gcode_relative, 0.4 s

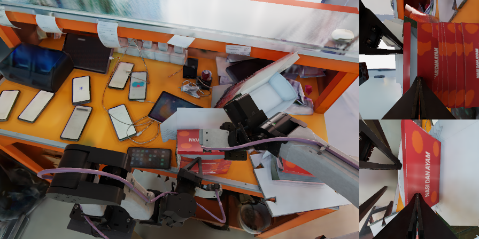R 244 -11 193, 23 39 -89, 92 20 33, 0. L 195 46 155, 98 -18 -7, -7 0 -100, 0. Camera -97 37 812, 54 12 -83, 22 -97 0

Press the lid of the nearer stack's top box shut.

T1 G91 G1 X-3.2 Y-2.7 Z-11.2 A-0.4 B1.4 C0.1 S0.0
